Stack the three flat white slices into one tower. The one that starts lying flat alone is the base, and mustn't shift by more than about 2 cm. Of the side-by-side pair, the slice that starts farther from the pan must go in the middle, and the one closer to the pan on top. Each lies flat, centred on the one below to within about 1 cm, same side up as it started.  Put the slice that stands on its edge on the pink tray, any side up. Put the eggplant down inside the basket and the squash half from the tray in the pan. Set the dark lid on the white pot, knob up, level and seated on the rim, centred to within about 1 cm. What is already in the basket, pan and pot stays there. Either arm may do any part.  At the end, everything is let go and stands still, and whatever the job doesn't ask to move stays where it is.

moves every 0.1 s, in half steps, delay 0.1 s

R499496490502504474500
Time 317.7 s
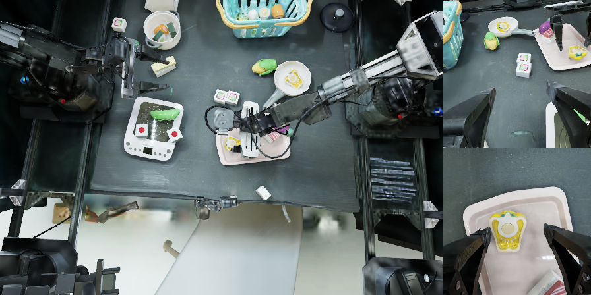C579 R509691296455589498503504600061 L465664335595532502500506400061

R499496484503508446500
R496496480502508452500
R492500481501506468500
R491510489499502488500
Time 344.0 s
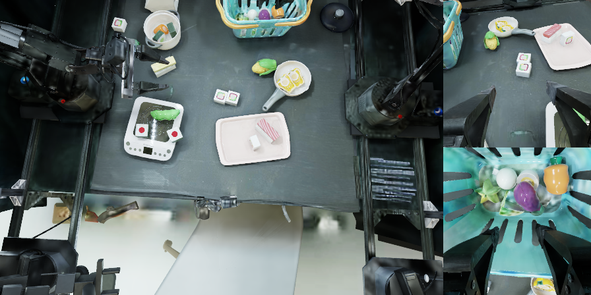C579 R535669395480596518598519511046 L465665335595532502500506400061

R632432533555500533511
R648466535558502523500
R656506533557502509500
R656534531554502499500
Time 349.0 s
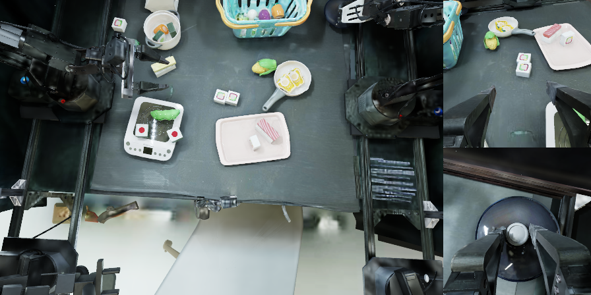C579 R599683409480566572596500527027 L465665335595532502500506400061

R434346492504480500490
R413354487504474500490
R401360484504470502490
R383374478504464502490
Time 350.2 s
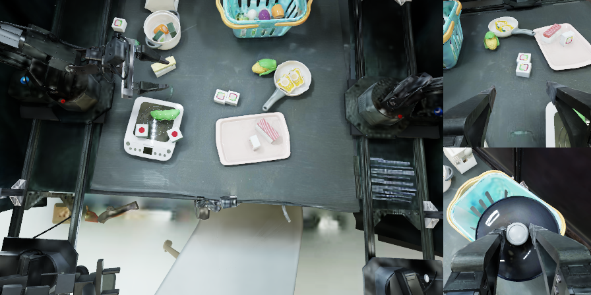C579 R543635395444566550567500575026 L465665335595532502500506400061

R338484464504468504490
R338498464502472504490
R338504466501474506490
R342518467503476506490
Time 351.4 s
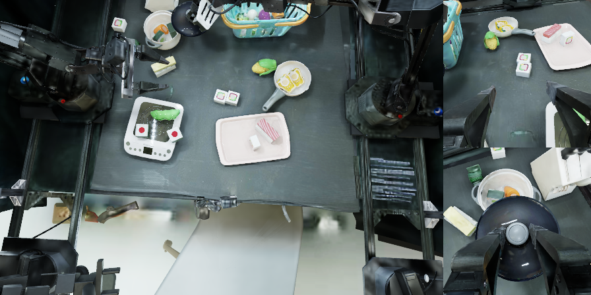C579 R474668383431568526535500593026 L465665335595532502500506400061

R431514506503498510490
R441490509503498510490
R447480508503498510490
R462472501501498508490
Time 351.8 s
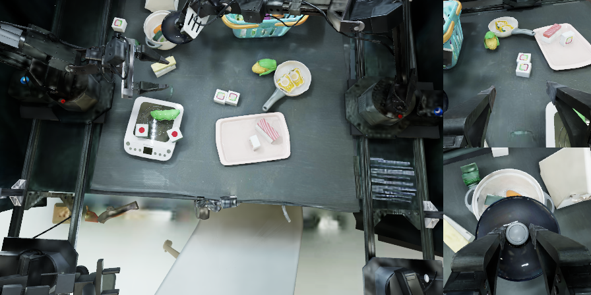C579 R465678385431567526535499594026 L465665335595532502500506400061

R474464498501498508490
R480458494503500510490
R482458494503500508490
R482458494503498508490
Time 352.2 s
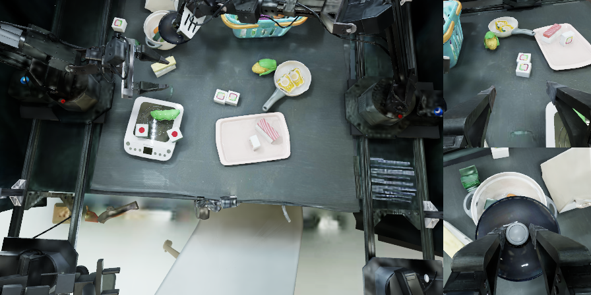C579 R463679385431568526535500594026 L465665335595532502500506400061

R483460492501498508490
R487464493501498508490
R492472497501500506490
R494476499
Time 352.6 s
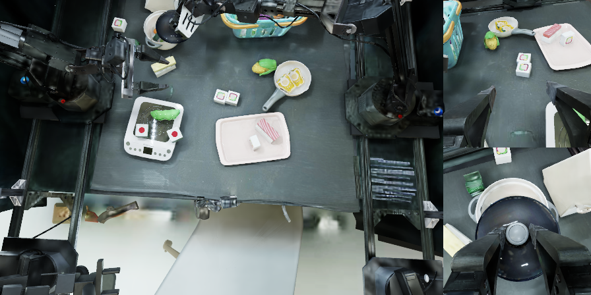C579 R461677385429566525534500594026 L465665335595532502500506400061

R496478500
R498480502
R498486502
R500492500
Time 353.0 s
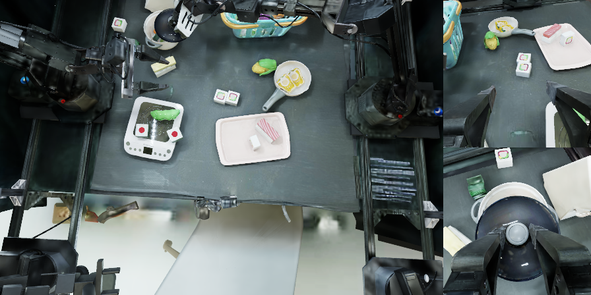C579 R461675384429565526534500594026 L465665335595532502500506400061

hold
hold
hold
R502506500
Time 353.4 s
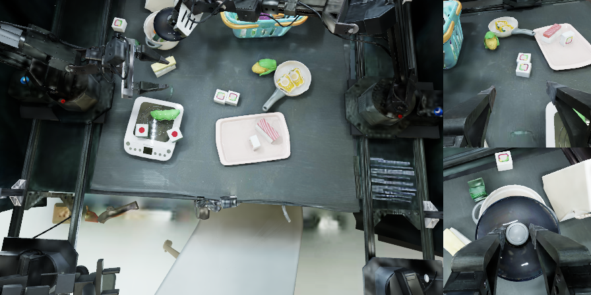C579 R460674385428564526534500594026 L465665335595532502500506400061

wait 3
R484506505498500496490
R465510509497500492490
R451522512495500488490
R447534512495500486490
R461540507497500488490
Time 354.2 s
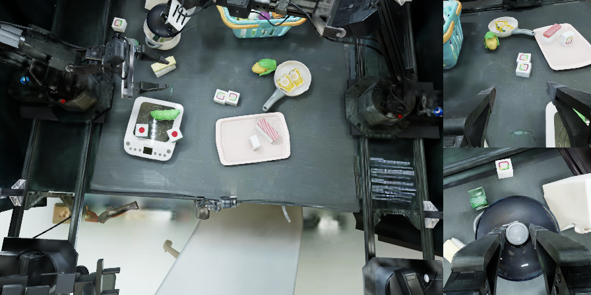C579 R454672387430567525534500594026 L465665335595532502500506400061

R476544502497498492490
R490544501
R496546500
R500536502
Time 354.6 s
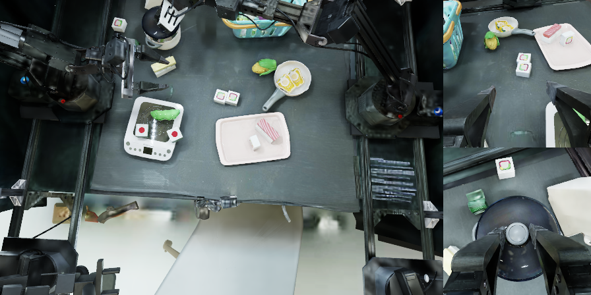C579 R450676387432569524534501594027 L465665335595532502500506400061

R500530502
R502528502
R502528500
R500524500
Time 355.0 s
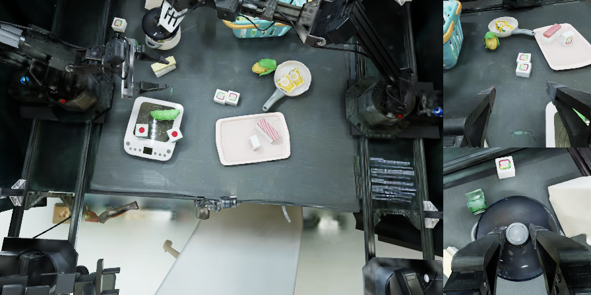C579 R450676387432569524534501594027 L465665335595532502500506400061

R502526500
R502520502
R500510500
R500506502
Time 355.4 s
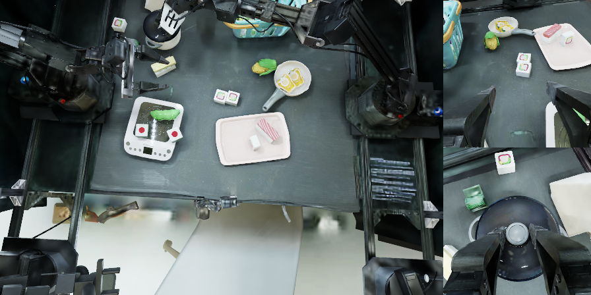C579 R450679387433570524534500594027 L465665335595532502500506400061

hold
hold
hold
R502502500500502500519
R502504500500502500519
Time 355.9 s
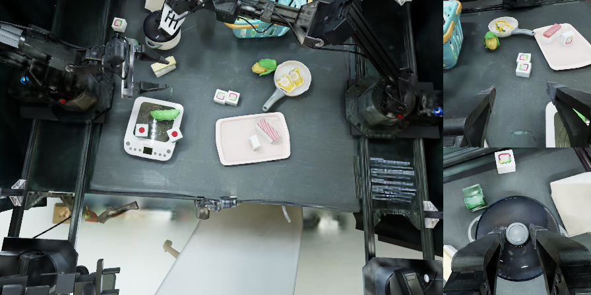C579 R450680387433570524534500594027 L465665335595532502500506400061

R500500500500500500516
hold
hold
hold
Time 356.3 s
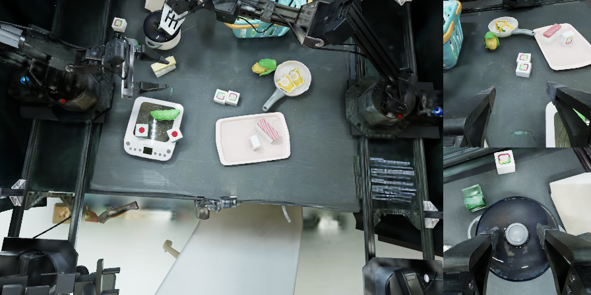C579 R450680387433570524534500594044 L465665335595532502500506400061

hold
R504472500
R506448499
R541418491498504496517
R576392484498506496517
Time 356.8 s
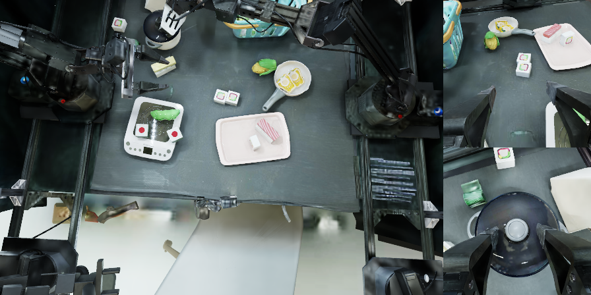C579 R452679387435573523534500594047 L465665335595532502500506400061

R614390476497508494510
R637414471497508490500
R651442471495510486500 L524512498501502516500
R657456473493512483500 L549526496501504532500
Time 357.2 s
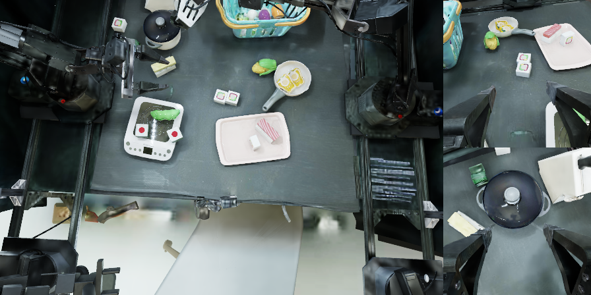C579 R470664381441577524537500593060 L465665335594533502500506400061

R661470476491512483500 L579540497501508558500
R665480476492512481500 L596546500502510576500
R663490474490514481500 L600548502503514587500
R663496472490514479500 L598544500505520587500
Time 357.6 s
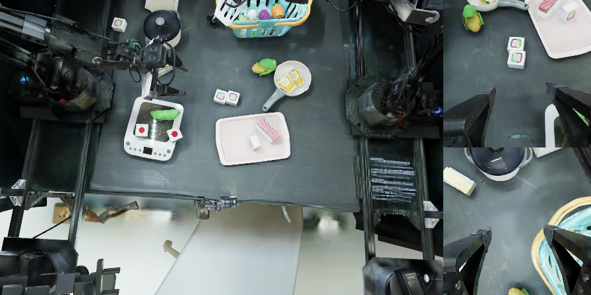C579 R497659376450584523542500591060 L479672333576565496491505401061

R663506470490512479500 L598544500507522585500
R663510470490512479500 L600544500509524583500
R663516470488514479500 L576546502510518567500
R661522470488514479500 L554544503508514551500
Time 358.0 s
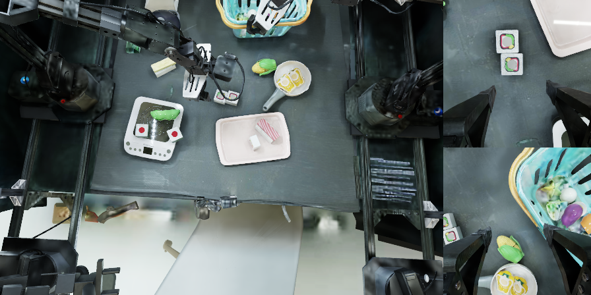C579 R525658370461590522548500588060 L495682332533594492476500403061

R661528468488512481500 L528536502504508526500
R661532468488510481500 L514528501501504508500
R655534469487510483500 L508508501
R647534468489508483500 L506496501
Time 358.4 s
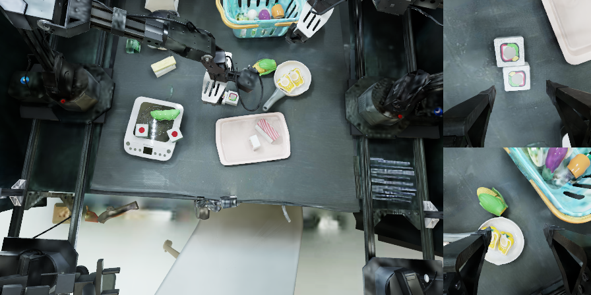C579 R552660364471594519554500584060 L500690332515599494472498404061

R610530475491506487500 L502492500
R578528483491504489500 L502490500
R541522489493502491500 L502488500
R521520494495502492500 L502490500
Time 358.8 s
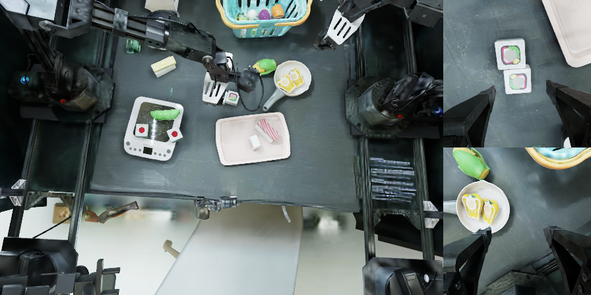C579 R570662361476596517557500582060 L500691332516599494472498404061

R508518495495500494500 L500488500
R506518497495500494500 L500490500
R506518497495500494500 L500490500
R504518496497500494500 L502490500
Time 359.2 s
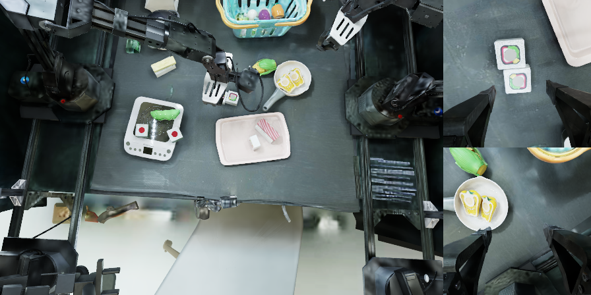C579 R571662361476596516557500582060 L500691332516599494472498404061

R504516498496500496500 L502492500
R502510500 L502494500
R500504500
R500502500
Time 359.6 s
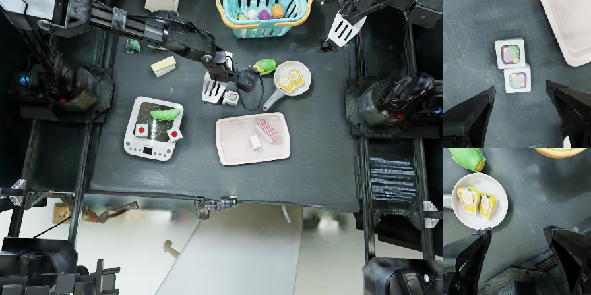C579 R571664360478596515557500582060 L500690332516598494472498404061

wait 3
L500514502
L500528504
L498536504
L496542504
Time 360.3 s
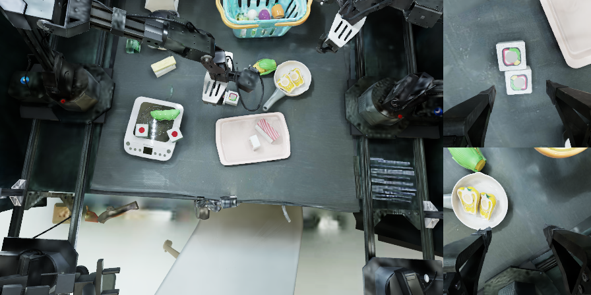C579 R571664360478597515557500582060 L501690333518598494471499404061

L492546501
L492548501
L494538501
L492530501
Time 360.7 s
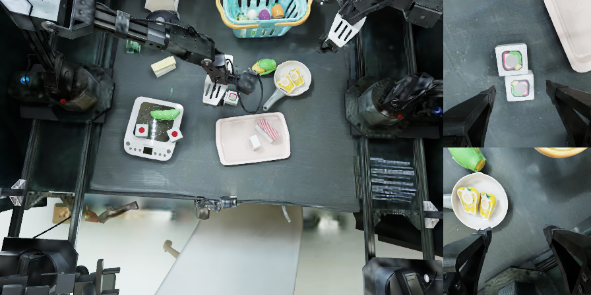C579 R571664360478597515557500582060 L501694333519598494471500404061

L492524501
L490522501499500506500
L492522501
L490522501499498506500
L494516503
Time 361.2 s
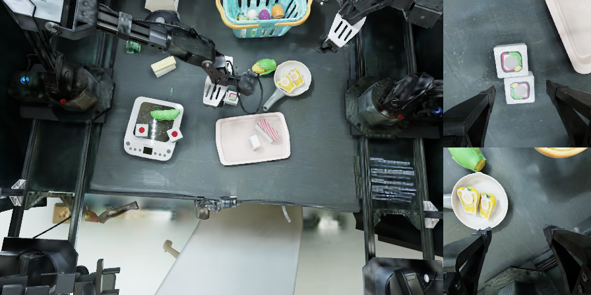C579 R571664360478597515557500582060 L501696333518598494471499404061

L496510504
L498504502
hold
hold
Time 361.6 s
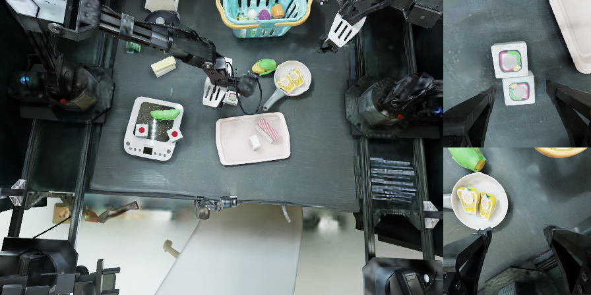C579 R571664360478597515557500582060 L500697333517598494471499404061

hold
L500500502500500500460
L500502502500500500460
L500500500500500500460
L500500500500500500464
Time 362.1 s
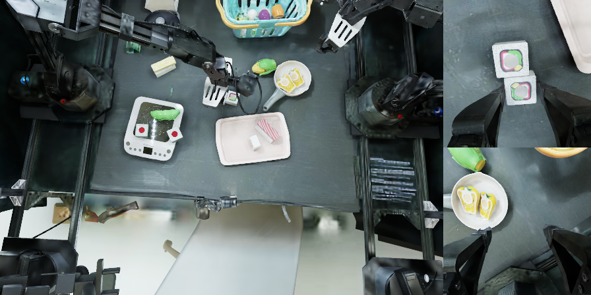C579 R571664360478597515557500582060 L500697333517598494471499404037

L500500500500500500464
L502498500500500500464
L500472500
L500446500
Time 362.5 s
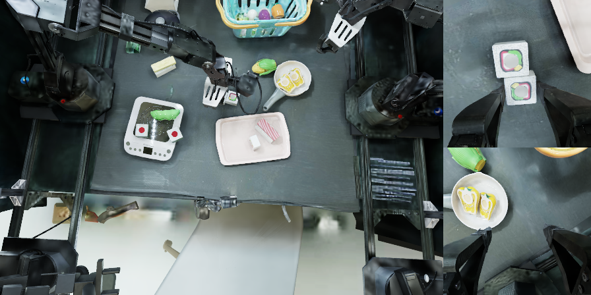C579 R571664360478597515557500582060 L500697333516598494471499404037

L478424518
L463408535501500494490
L424416562501498494490
L397432578
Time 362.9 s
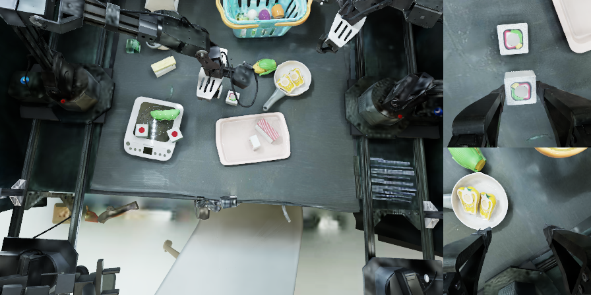C579 R571664360478597515557500582060 L494688336515599494472498404037

L382448586
L378456588500496496490
L374464588
L374470588
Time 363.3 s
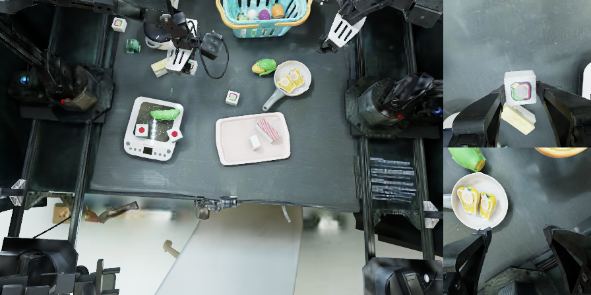C579 R571664360478597515557500582060 L474680352516598494473499404037

L374478588500496500490
L374482588
L374486586500496500490
L374488586
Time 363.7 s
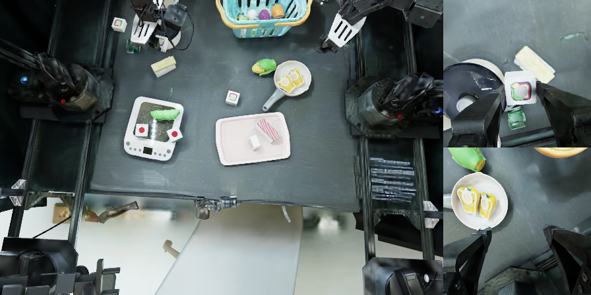C579 R571664360478597515557500582060 L452676368517598495475499403037

L374494588498494500490
L374500588
L376508586
L376514586498496500490
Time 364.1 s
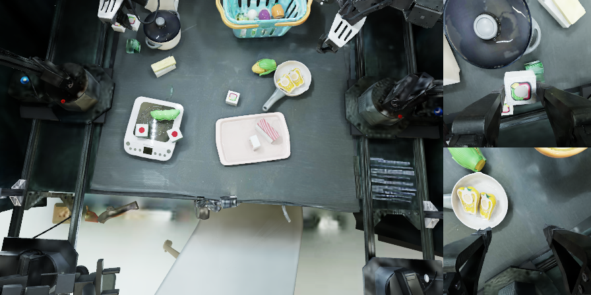C579 R571664360478597515557500582060 L430675385517598496477500403037

L400534572
L423546562
L461546537
L487544517
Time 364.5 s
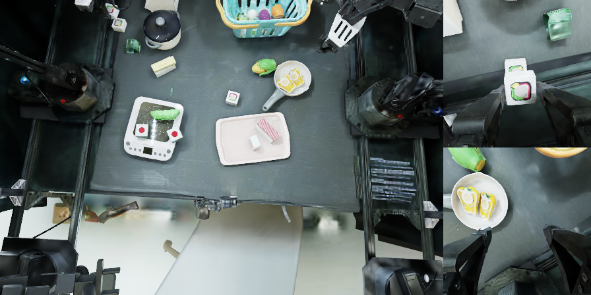C579 R571664360478597515557500582060 L412680397517599496479500402037

L502528504
L504518498
L504508496
L504506494
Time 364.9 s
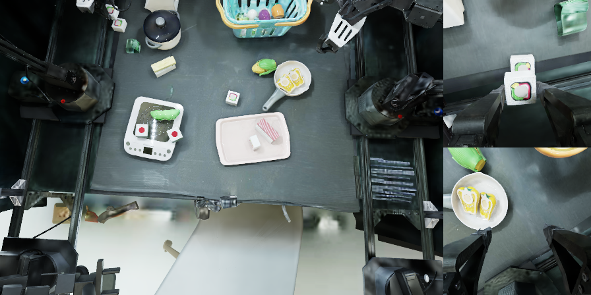C579 R571664360478597515557500582060 L411684399517599497480501402037

L504506494
L504506494
L502504496
L502504496
hold
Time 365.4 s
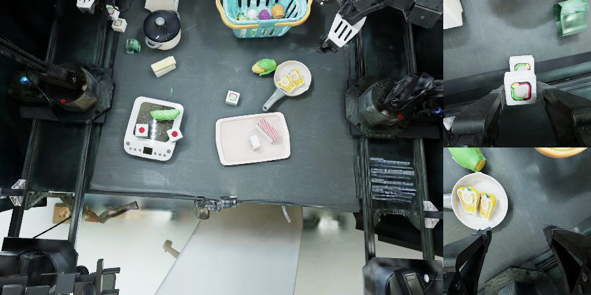C579 R571664360478597515557500582060 L411685399517598496479500402037

L507510493500498500490
L511518487
L509522491
L506522495
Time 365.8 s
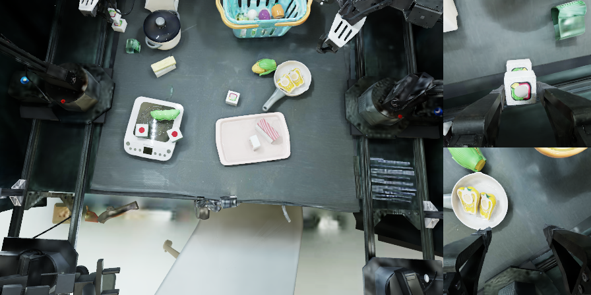C579 R571664360478597515557500582060 L412687397517598496479499402037

L502524500
L500524500
L500516500
L500508500
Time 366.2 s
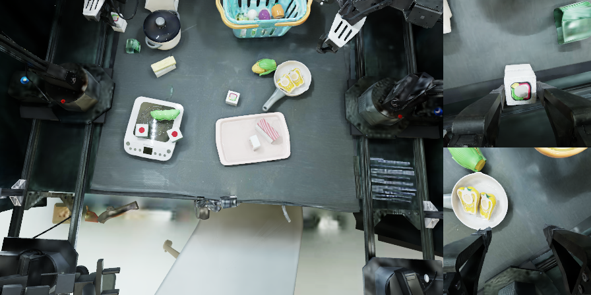C579 R571664360478597515557500582060 L413691397517598496480499402037

hold
hold
hold
L500502500500500500517
L500502500500500500517
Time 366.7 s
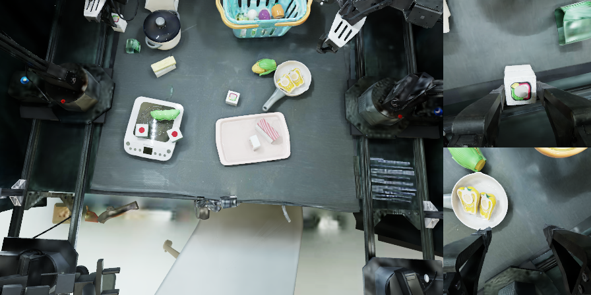C579 R571664360478597515557500582060 L413691397517598496480499402037

L500500500500500500515
hold
hold
hold
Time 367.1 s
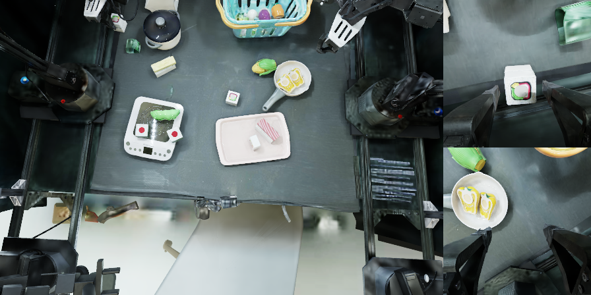C579 R571664360478597515557500582060 L413692397517598496480499402052

L500472502
L502444502
L517426493
L534422483
L572434458506502499508
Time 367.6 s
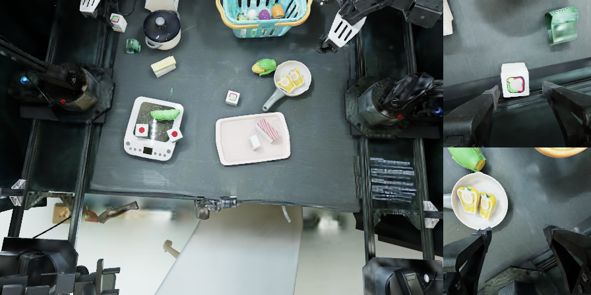C579 R571664360478597515557500582060 L414684395517598494480497402052

L598444436504502498508
L619456424504504498505
L623468418
L625476418504506498500
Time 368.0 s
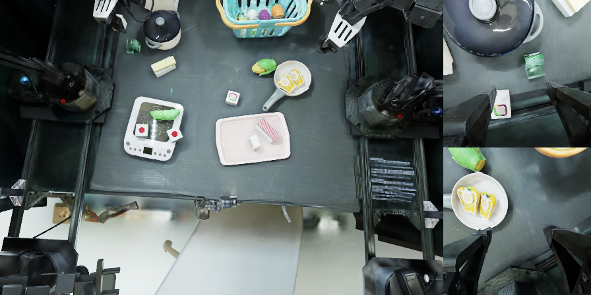C579 R571664360478597515557500582060 L430677382516598493479497402060

L627478422506506499500
L629484423504504496500
L633488423
L635492425502504496500
